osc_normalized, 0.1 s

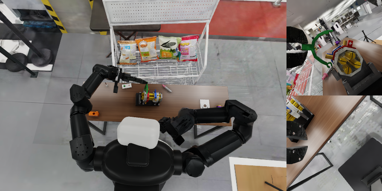R 231 -98 189, 24 24 -94, -72 70 0, 14. L 518 -7 205, -9 -95 -29, 58 19 -80, 16. Camera 4 -26 1327, 35 2 -94, 5 -100 -1

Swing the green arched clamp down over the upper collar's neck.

[0.000, 0.000, 0.000, 0.000, 0.000, 0.000, 0.71, 0.001, 0.002, -0.009, 0.000, 0.000, 0.000, 1.00]
